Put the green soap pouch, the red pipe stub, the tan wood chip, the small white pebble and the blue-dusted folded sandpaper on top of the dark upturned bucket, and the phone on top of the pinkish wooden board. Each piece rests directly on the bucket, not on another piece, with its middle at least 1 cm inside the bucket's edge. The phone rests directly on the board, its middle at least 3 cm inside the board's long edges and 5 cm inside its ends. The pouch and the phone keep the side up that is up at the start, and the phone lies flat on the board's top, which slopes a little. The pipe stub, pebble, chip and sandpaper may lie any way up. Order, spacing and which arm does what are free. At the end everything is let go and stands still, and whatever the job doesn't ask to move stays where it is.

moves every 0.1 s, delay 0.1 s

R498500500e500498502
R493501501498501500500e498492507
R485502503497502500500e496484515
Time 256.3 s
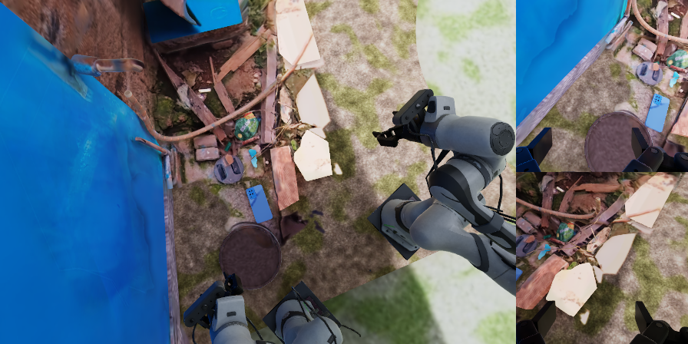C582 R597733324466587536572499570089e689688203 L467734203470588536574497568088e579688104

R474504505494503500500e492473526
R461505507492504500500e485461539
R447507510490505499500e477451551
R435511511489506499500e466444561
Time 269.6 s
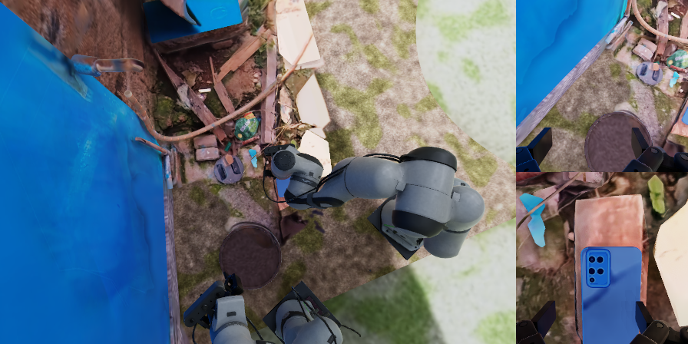C582 R523829297504600501599496513089e597680266 L467734203470588536574497568088e579688104

R468500526499492499500
R465507526499492499500
R465510523498492499500
R463513524498492499500
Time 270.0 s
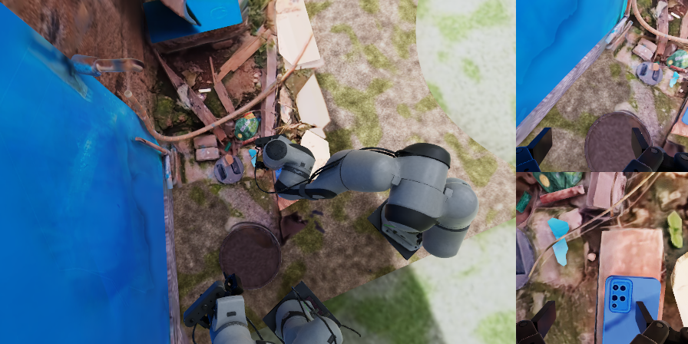C582 R514827306501600502598498517089e594683269 L467734203470588536574497568088e579688104

R463514524498491499500
R464514522498491500500
R473511515498493499500
R477511511498494499500
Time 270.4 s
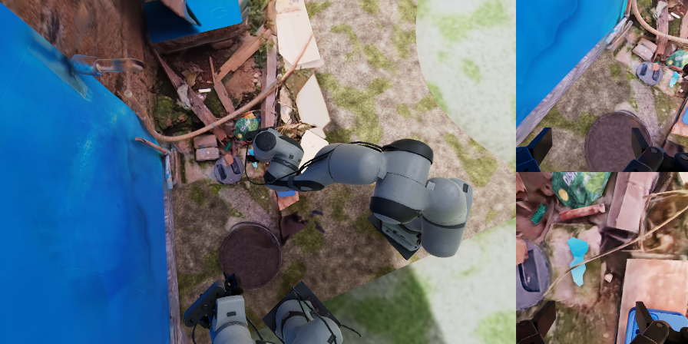C582 R504831314500600502597500523089e588691274 L467734203470588536574497568088e579688104

R480509508498494499500
R481508506498494499500
R483507505498494499500
R486506504498495499500
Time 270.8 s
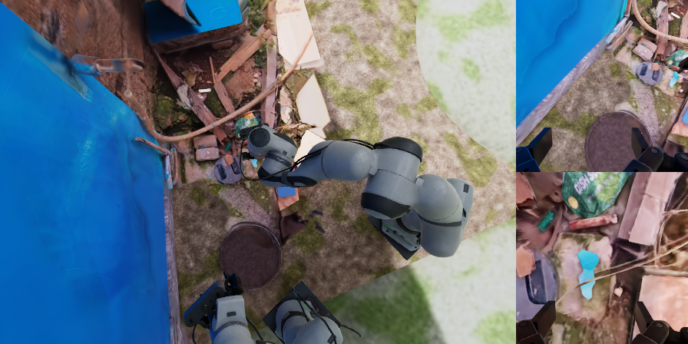C582 R500834317499600502597500525089e585696276 L467734203470588536574497568088e579688104

R488505503498495499500
R489504502498495499500
R490503502498495499500
R490503501498495498500
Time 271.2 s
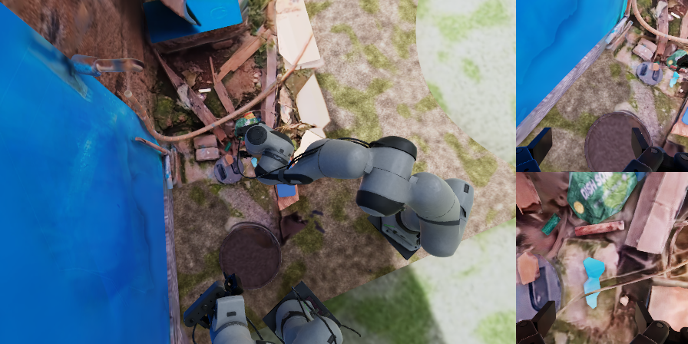C582 R496836320498600502596501527089e584699278 L467734203470588536574497568088e579688104

R491502500498495498500
R493501498498496498500
R495500497498496498500
R497499496498496498500
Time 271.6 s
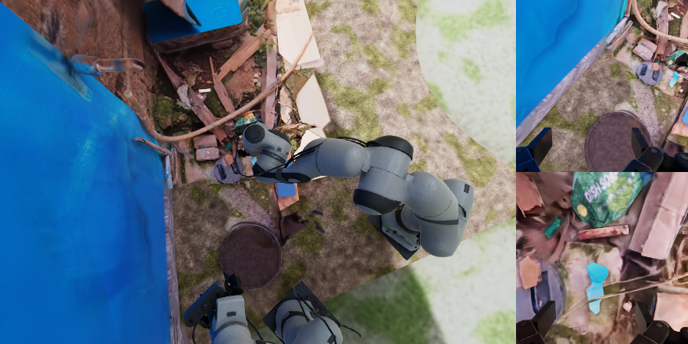C582 R495838321498600502596501528089e583701279 L467734203470588536574497568088e579688104

R498498496498496499500
R498497496498497499500
R498497495498497499500
R498497495498497499500
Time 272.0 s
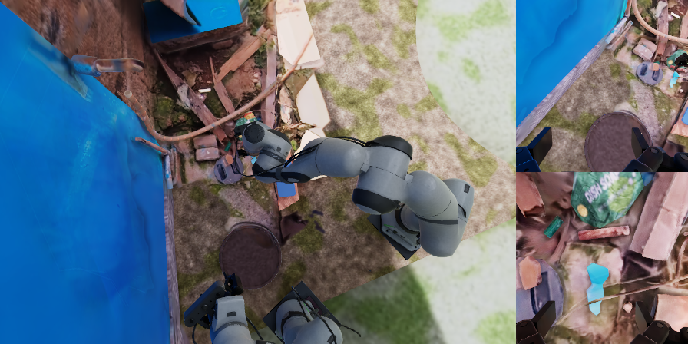C582 R495838321498600502596501528089e583702279 L467734203470588536574497568088e579688104

R498497495498497499500
R498497495498497499500
R498497495499497499500
R497497494499496499500
R498497495499497498500
R498497495499497498500
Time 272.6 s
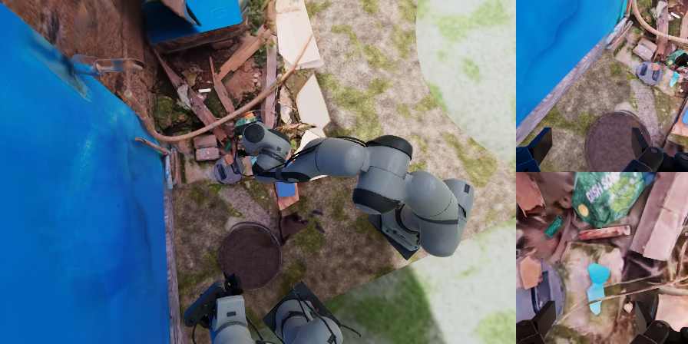C582 R495838321498600502596501529089e583702279 L467734203470588536574497568088e579688104

R499497496499498498500
R499498496
R499498496
R499499496
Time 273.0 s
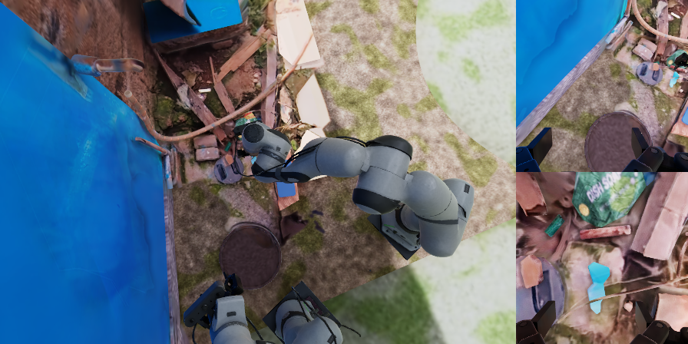C582 R495837320499600501596501529089e583702279 L467734203470588536574497568088e579688104

R499499496
R499499496
R499499496
R499498496
R499498497
R499499498
hold
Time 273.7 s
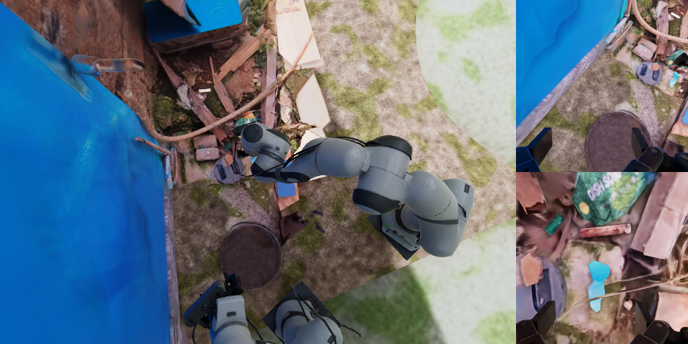C582 R494837320499600501595500530089e583702279 L467734203470588536574497568088e579688104

hold
hold
hold
hold
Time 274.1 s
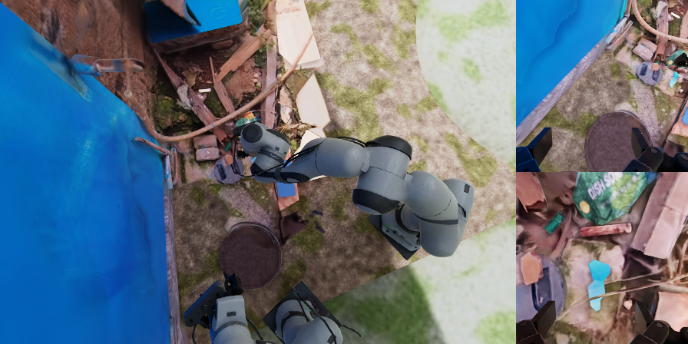C582 R494837320500600501595500531089e582702279 L467734203470588536574497568088e579688104

hold
hold
hold
R500515501500500500470
R500527501500500500470
